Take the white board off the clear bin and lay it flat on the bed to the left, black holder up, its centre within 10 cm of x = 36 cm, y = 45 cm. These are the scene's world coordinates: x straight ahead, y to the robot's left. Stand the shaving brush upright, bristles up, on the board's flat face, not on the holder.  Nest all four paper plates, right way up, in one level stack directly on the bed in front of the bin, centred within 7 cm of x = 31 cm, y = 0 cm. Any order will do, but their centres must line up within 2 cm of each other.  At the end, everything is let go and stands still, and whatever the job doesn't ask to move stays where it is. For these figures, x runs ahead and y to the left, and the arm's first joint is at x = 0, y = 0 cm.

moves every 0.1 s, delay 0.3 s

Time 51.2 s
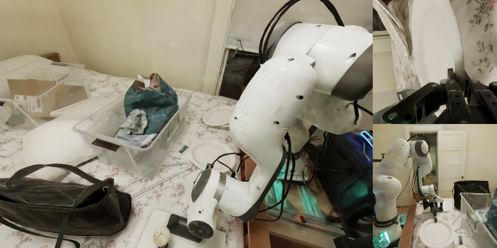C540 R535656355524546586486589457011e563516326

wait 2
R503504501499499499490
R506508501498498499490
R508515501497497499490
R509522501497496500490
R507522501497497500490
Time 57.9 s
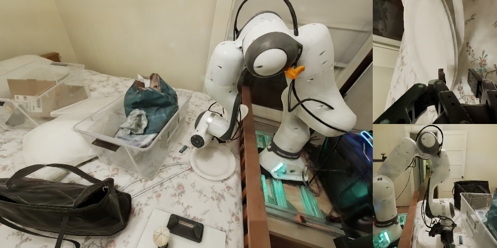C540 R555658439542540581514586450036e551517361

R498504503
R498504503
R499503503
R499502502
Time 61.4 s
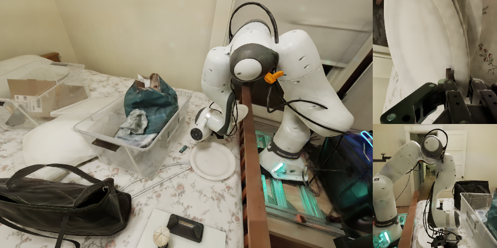C540 R560664453546542578509586449015e547524370

R494482489500500502490
R490474482500500503490
R489468470499500504490
R491465460499500505490
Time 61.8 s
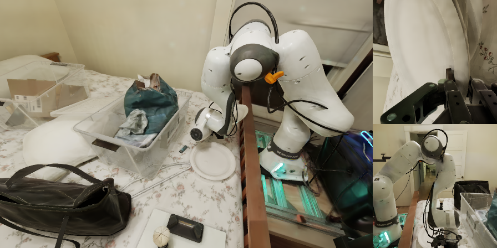C540 R559664453546542579509586449015e547523369

R494466458500501505490
R497468454500501505490
R498472451501502505490
R499474449501502506490
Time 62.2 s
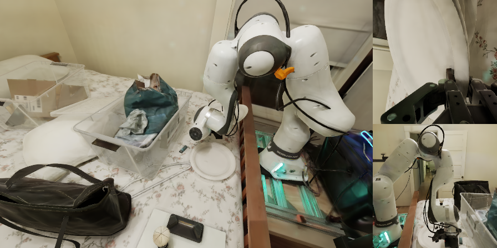C540 R553660447541545579506585448014e551518366

R501477458501502505490
R502479458502501505490
R501479457502502505490
R500480453502502505490
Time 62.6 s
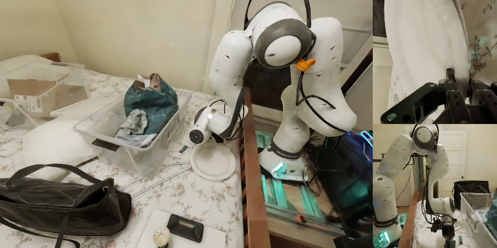C540 R550656435538548579502585447014e556511361

R501481461502502504490
R500482460502501504490
R501483459502501505490
R500484454501501505490
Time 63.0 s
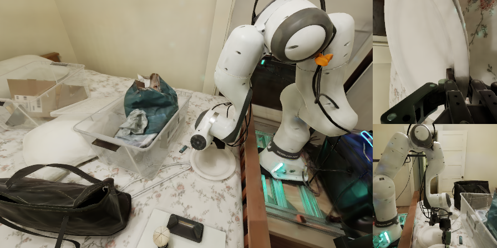C540 R547653421534551579497585447014e560507357

R501485462502502504490
R501485461502502504490
R500487460502502505490
R499487455502501505490
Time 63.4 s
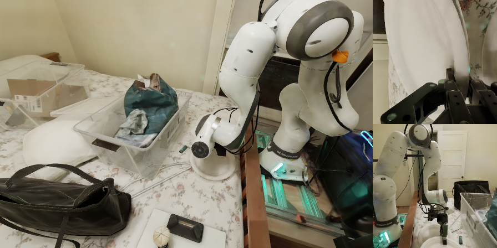C540 R544653411531553579494584447014e563505353

R499487463502501504490
R498487462503501504490
R496488461503501504490
R494488456502501505490
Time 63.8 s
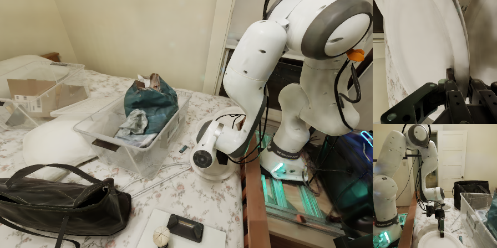C540 R542653397527555579489583446014e565504349

R495488463502502504490
R495489462503502504490
R495489461503502504490
R495491458503502504490
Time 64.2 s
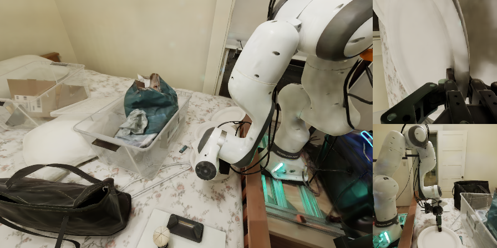C540 R540653385523557579485582445014e567503344

R496492464503501502490
R497493467503502501490
R498495472503502500490
R499496476503503500490
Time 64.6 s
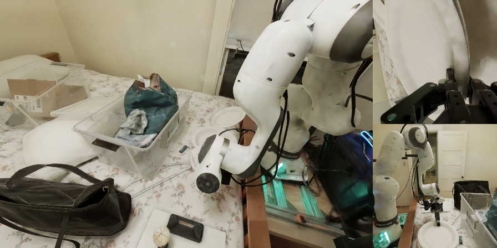C540 R537652373520558579481581445014e568504341

R500497479504503500490
R501497482504502500490
R503497485504502499490
R504496487503502499490
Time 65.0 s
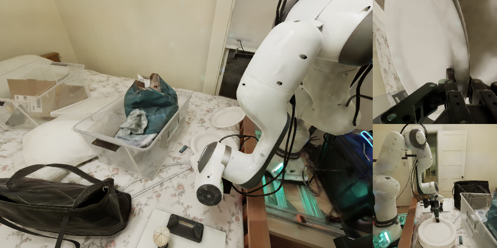C540 R535652365518559579480581444014e569504338

R504496489503503498490
R504495489503503498490
R503495489503503498490
R504495489503502498490
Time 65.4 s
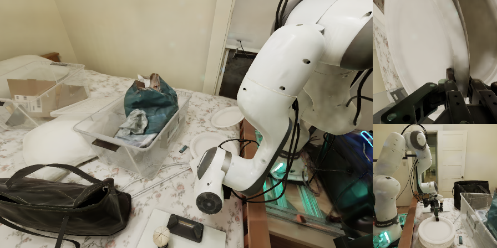C540 R533652361517559579479581445014e568506336

R505495492503502498490
R506495495503502498490
R507494497503503498490
R507494497503503498490
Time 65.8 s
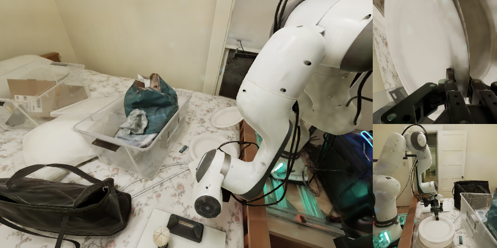C540 R532652358517559579479580445014e568506335

R506495497503502498490
R503497498
R502499499
hold
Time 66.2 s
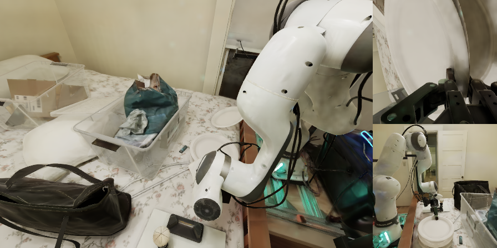C540 R533652357519557580479582446014e568507335

hold
hold
hold
hold
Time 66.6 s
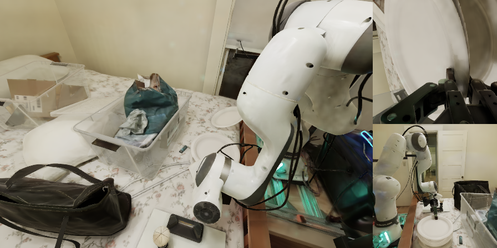C540 R534651357520556580479583448014e567507334

R500504501501499500490
R501509503503499499490
R502518504504499498490
R502526504505498498490
R500529503505498499490
R498529502504498500490
R495522502503498501490
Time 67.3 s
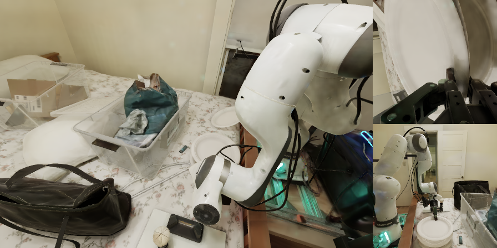C540 R535653357521554581481584449014e566510333

R493516502501498502490
R492509503501498503490
R492504503500498503490
R493502503500498503514
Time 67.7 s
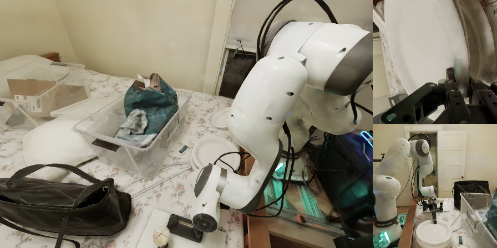C540 R537661357522551583483586452014e561516329

R493501503500498502510
R494501504500498502510
R494501504500498502500
R494501501
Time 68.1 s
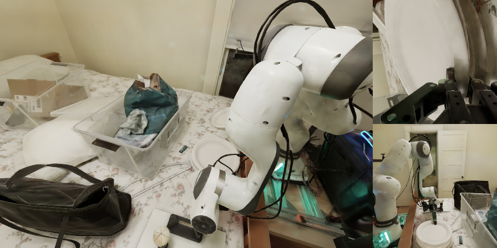C540 R536662357522551583482586452014e560518329

R494501497
R493500489
R490499482
R489491476
